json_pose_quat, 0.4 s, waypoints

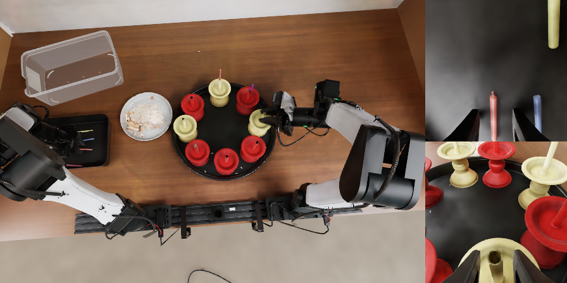R 279 -162 112, 28 85 -44, 94 -33 -3, 27. L 246 456 17, -2 -15 -99, 99 -10 -1, 24. Camera -8 11 812, 29 -1 -96, -7 -100 -1
{"right": {"position": [0.279, -0.162, 0.112], "rotation": [0.316, -0.696, -0.486, -0.425], "gripper": 0.027}, "left": {"position": [0.246, 0.456, 0.017], "rotation": [0.049, 0.740, 0.669, -0.060], "gripper": 0.024}}

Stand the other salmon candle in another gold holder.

{"right": {"rotation": [0.316, -0.692, -0.488, -0.428], "gripper": 0.005}, "left": {"position": [0.247, 0.456, 0.017], "rotation": [0.049, 0.743, 0.664, -0.058], "gripper": 0.000}}
